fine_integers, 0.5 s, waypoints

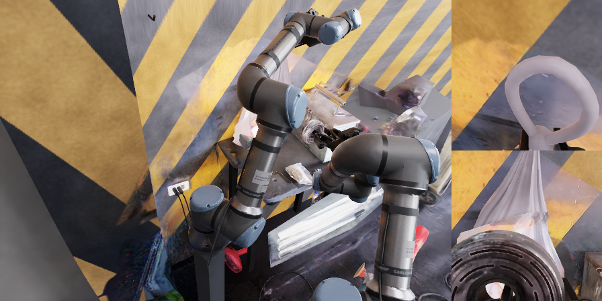R 565 170 230, 27 96 0, 96 -27 -1, 44. L 664 450 472, -14 82 -56, 99 8 -14, 24. Camera -487 -323 1041, 55 54 -64, 70 -71 0
56540,16997,23021,-14111,-10599,-14050,4385,66357,45029,47183,-15814,-15955,-6932,2414

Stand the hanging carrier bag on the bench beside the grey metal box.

56544,16997,22998,-14093,-10594,-14052,399,67303,44840,47187,-15803,-15963,-7006,23
